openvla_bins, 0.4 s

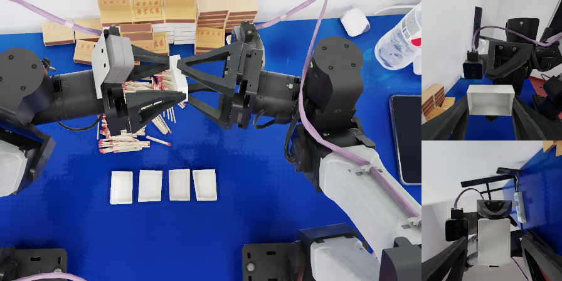R -30 -78 675, -98 -17 2, -6 41 91, 61. L -51 -78 674, 97 -18 15, 22 88 -42, 48. Camera 852, 10 -24 -97

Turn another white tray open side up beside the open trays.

146 132 140 125 138 123 173 109 141 139 116 107 136 122
